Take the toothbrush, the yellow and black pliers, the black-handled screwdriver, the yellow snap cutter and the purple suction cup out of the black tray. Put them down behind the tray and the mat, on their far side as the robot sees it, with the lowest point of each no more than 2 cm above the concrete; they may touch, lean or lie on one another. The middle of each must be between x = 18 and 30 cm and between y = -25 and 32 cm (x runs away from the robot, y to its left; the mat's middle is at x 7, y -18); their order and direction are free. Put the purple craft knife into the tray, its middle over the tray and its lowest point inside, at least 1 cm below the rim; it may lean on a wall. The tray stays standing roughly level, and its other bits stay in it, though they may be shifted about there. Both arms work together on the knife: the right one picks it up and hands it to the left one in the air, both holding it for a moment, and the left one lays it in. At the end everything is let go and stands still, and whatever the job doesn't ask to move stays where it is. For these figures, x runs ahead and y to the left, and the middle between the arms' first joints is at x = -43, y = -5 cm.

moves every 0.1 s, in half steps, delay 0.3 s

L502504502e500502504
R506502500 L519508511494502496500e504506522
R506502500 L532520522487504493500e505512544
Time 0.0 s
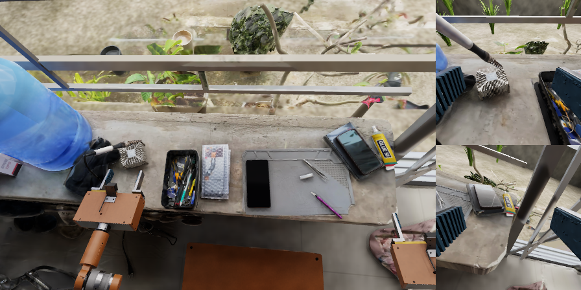C569 R613683266507535594596472503088e621665119 L415682297506536593600500494088e404677152

L546526533483504491500e506514562
L559534536477506492500e507516578
L571534539475510492500e510514589
L581532538472512494500e511510601
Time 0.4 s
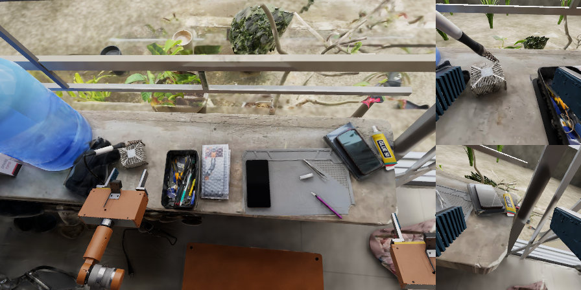C569 R613683266507535594596473503088e621665119 L418686299507543590600498493088e405678158

L587526534470516496500e512506611
L588516528468518498500e514498617
L584510520466518502500e515492621
L579500512468520506500e515484621
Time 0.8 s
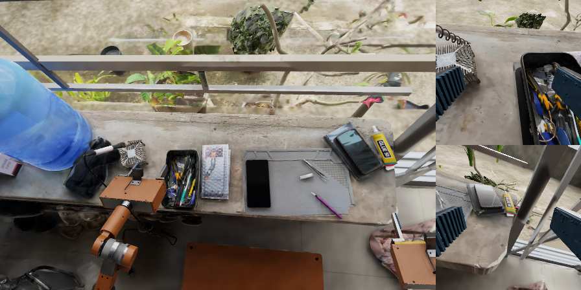C569 R613683266507534594596473503088e621665119 L434697306516563576599491487088e407680179

L567490505471522510500e512476617
L554482500471522514500e512470611
L540474495473520518500e513466605
L528468494477516518500e513464593
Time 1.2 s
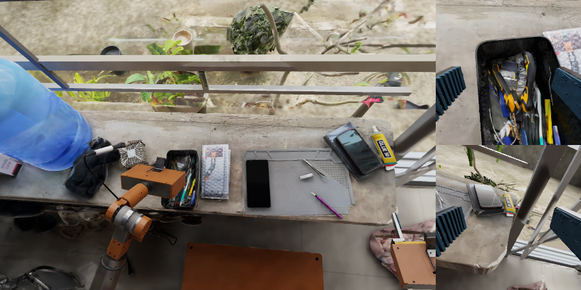C569 R613683266507534594596473503088e621665119 L447701308521580556597490478088e409678200

L518468493481514515500e509466578
L510470493485512513500e508468564
L506474496489510511500e505476546
L506482498494506506500e504484528
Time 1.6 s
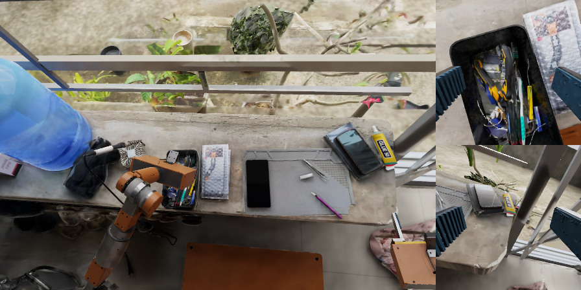C569 R613683266507534594596473503088e621665119 L454697306515593534594497467088e412672221

L506488500e501494512
L506494500
L504496500
L504496500
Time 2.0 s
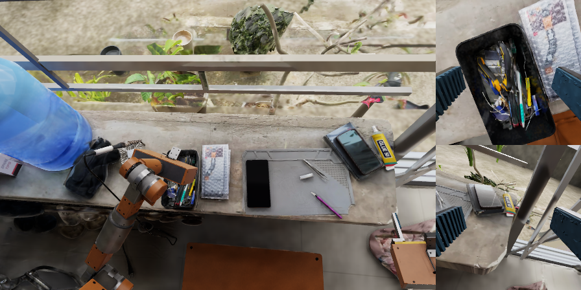C569 R613683266507534594596473503088e621665119 L454694305511595529593500463088e413668228

L506496500
L504496500
hold
hold
hold
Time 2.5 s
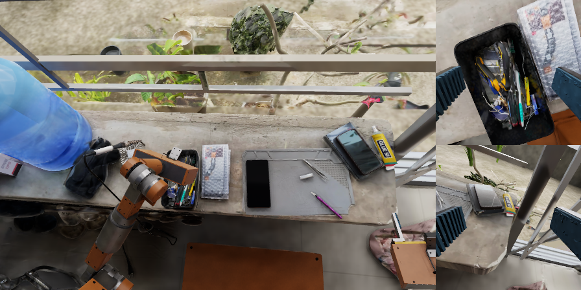C569 R613683266507534594596472503088e621665119 L454694305511595529593500463088e413668228

hold
L498510502498502502460
L496520504496504502460
L494524502494504502460
L494524502494502502460
L496524502494502502472
L498524502494502502484
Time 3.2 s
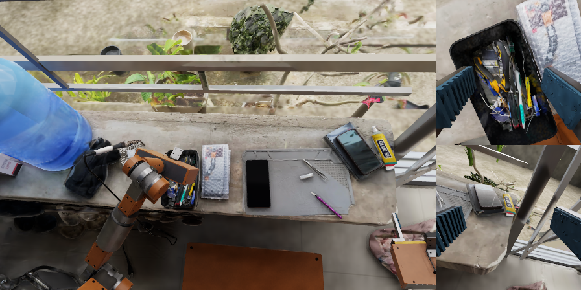C569 R613683266507534594596472503088e621665119 L454696305511596526592500461060e412667229

L498526502496502502494
L500528500
L500528498
L498528498
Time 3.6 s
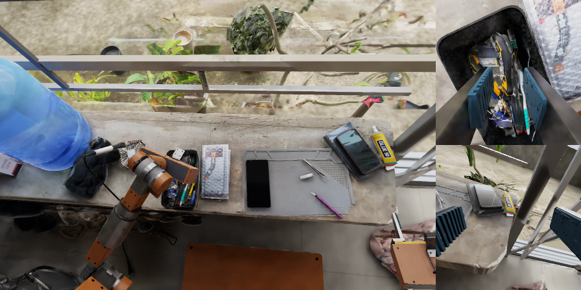C569 R613683266507534594596472503088e621665119 L454702306510597522591500459028e412667229

L498526498
L500522498
L500518500
L500510500500500500473
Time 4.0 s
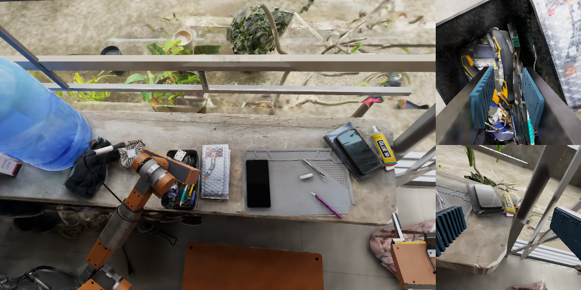C569 R613683266507534594596472503088e621665119 L454708306510597522591500459026e411668228

L500504500500500500473
L500502500500500500483
L500500500500500500488
L500500500500500500488
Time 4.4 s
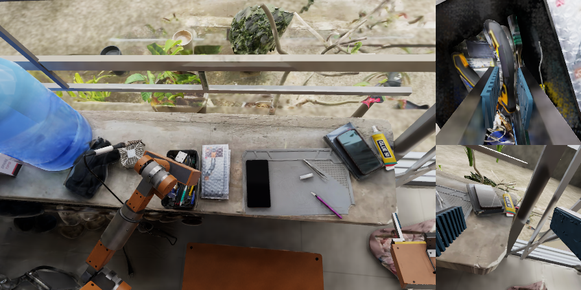C569 R613683266507534594596472503088e621665119 L454710306510597522591500459013e411669227

L500500500500500500488
L503492508
L503484518
L503484520
L503480512
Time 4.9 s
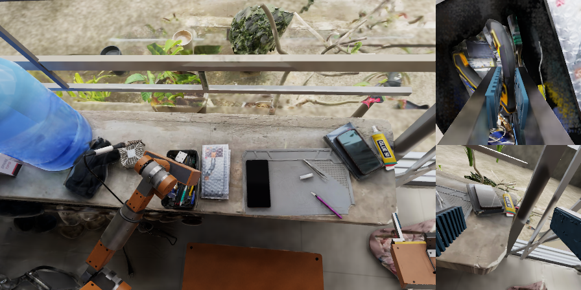C569 R613683266507534594596472503088e621665119 L454710306509597522591500459012e411668227

L502474506
L502470506
L503470508
L500474506
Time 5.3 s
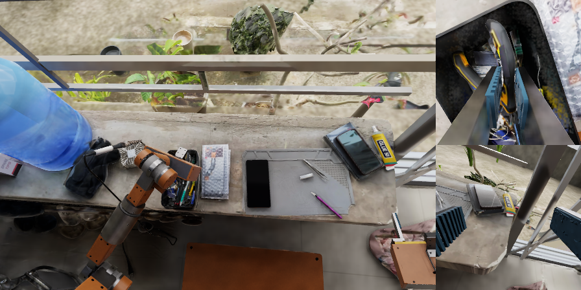C569 R613683266507534594596472503088e621665119 L454707309509597522591501459012e412667230

L502476506
L502474506
L502470506
L502470506
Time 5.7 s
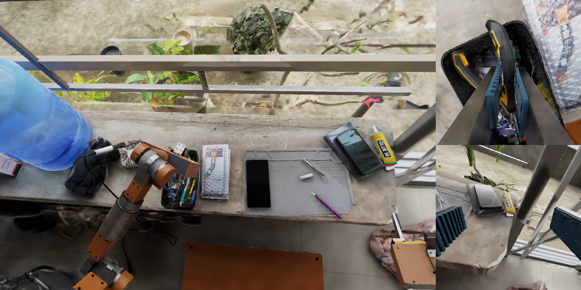C569 R613683266507534594596472503088e621665119 L454701310509597522591501459012e413665233

L502474506
L500486504
L500496502
hold
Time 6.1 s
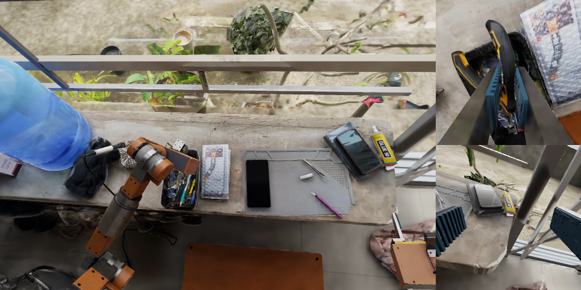C569 R613683266507534594596472503088e621665119 L455695311509597522591501459012e414663236

hold
L503500508e502498504
L506502526e509490513
L510504549500498500490e520480525
L515504569502496500490e529470536
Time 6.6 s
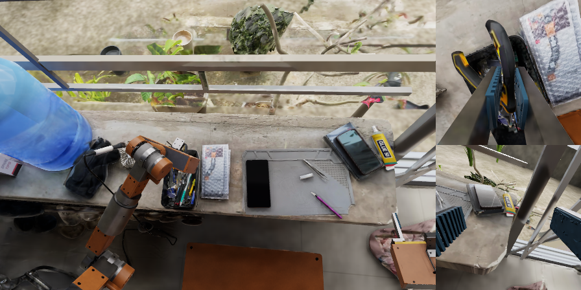C569 R613683266507534594596472503088e621665119 L455694311509597522591501459012e415662237

L520504579e533462544
L520504583500498500490e537454547
L522504583e542448549
L523502575e539446545
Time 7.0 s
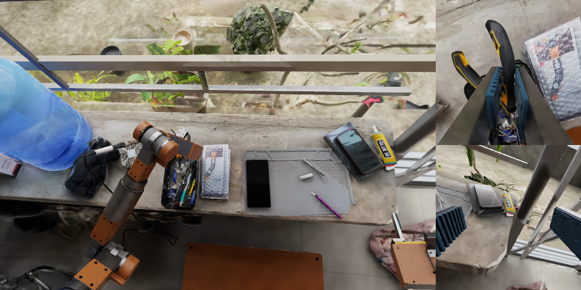C569 R613683266507534594596472503088e621665119 L457696322509597522592501460012e419657242

L522500563e537450540
L520500551e532454532
L515500535e524464524
L509500519e513478515
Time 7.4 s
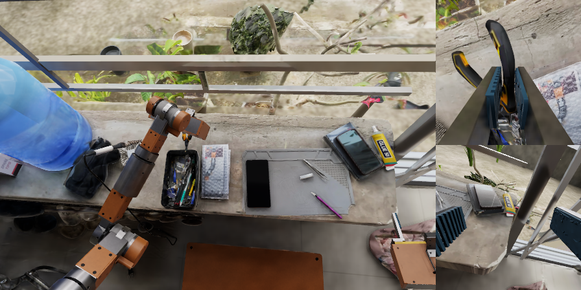C569 R613683266507534594596472503088e621665119 L462697339509597522592501461012e426648252

L505498508e507490508
hold
hold
hold
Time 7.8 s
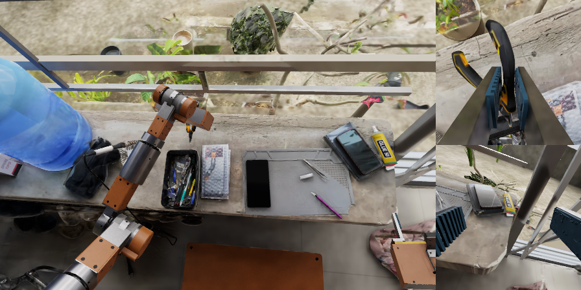C569 R613683266507534594596472503088e621665119 L464698345509597522592500461012e431641256

hold
L500512500
L500524500
L500530498
L500530498
L500520500
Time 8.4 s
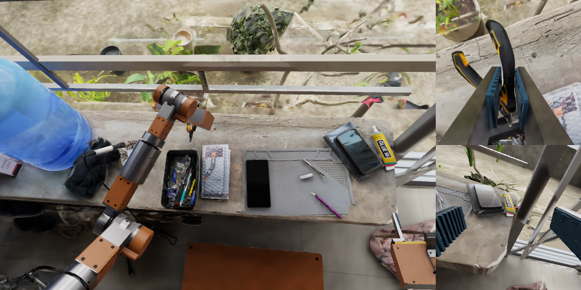C569 R613683266507534594596472503088e621665119 L464699345509597523592501461012e431641256

L500520500
L500526500
L500528498
L498528498
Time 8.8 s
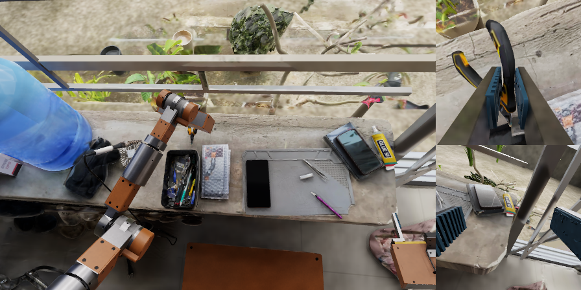C569 R613683266507534594596472503088e621665119 L464704345509597523592500461012e431643255

L498522498
L500516500
L500514500
L500508500498500500514
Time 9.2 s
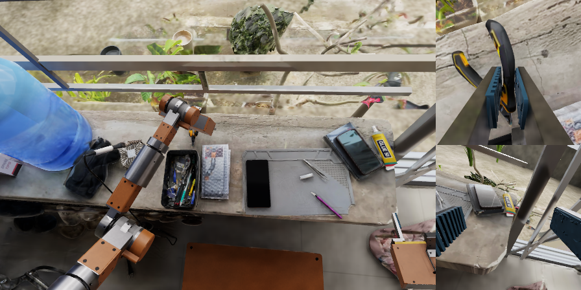C569 R613683266507534594596472503088e621665119 L464710345509597523592500461012e431643254

L500502498498500500509
L500500500500500500505
hold
hold
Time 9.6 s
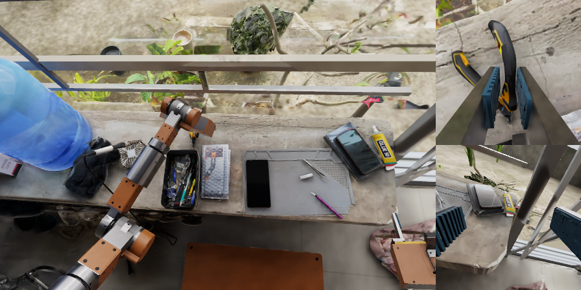C569 R613683266507534594596472503088e621665119 L464712345509597522592500461019e431643254

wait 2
L500488500
L500476500
L500472500
L500472502
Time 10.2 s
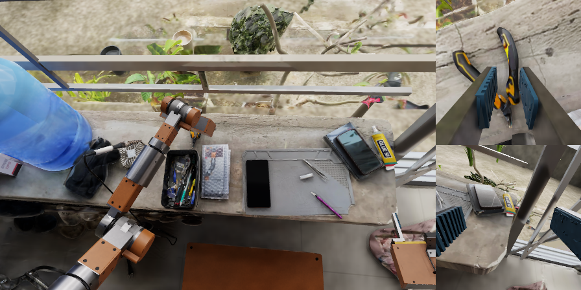C569 R613683266507534594596472503088e621665119 L464711345509597522592500461021e431643255

L500470502496496502500
L498470500490490503500
L500468502490488503500
L502480502494494502500
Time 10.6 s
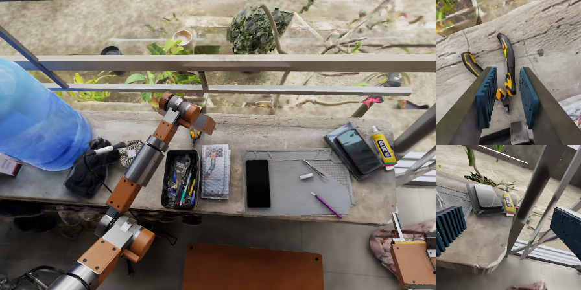C569 R613683266507534594596472503088e621665119 L464706345508597521592500461021e432642255

L502492502
hold
hold
hold
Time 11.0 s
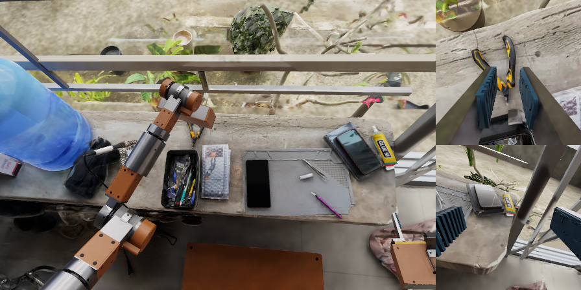C569 R613683266507534594596472503088e621665119 L464701345506598516594500467021e434636259

L500500496e500506496
L501502482e499520488
L501506464498500502500e496536476
L500508444e495550464
L497508428496500502500e495562452
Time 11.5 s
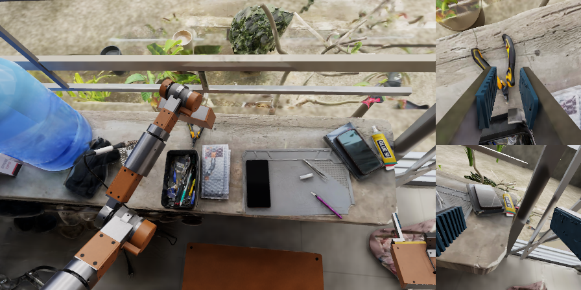C569 R613683266507534594596472503088e621665119 L464701344506599516594500467021e434637258

L492508414496498502500e494566444
L489504407496496500500e494568438
L483504401496496500500e493564432
L479500401496494500500e493560432
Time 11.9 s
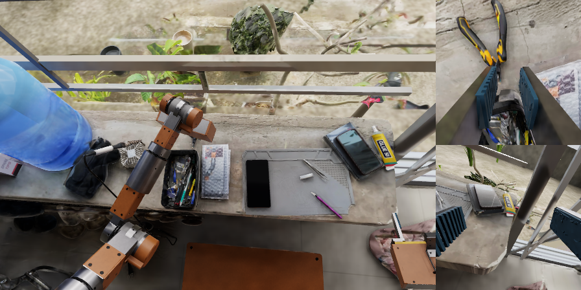C569 R613683266507534594596472503088e621665119 L464702332504599514594501467021e433648250

L477498403496494500500e494552436
L478498415496494500500e492542444
L481498435e495530456
L489500463e498518472
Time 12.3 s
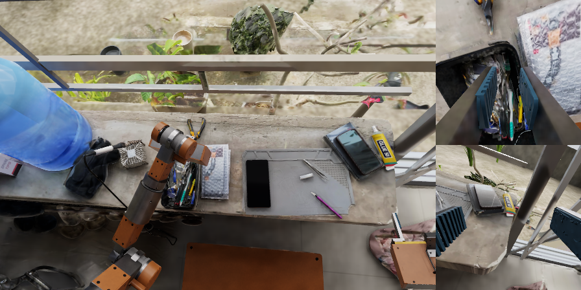C569 R613683266507534594596472503088e621665119 L459701309503599511596501471021e432661236

L497502486e499506490
hold
hold
hold
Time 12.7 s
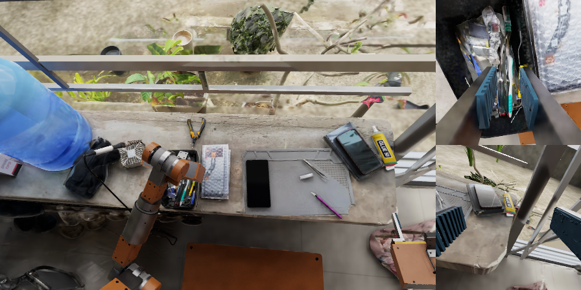C569 R613683266507534594596472503088e621665119 L456701300502599510596501473021e431666229

hold
L500512500
L500524500
L500528500
L500528500
L500518498
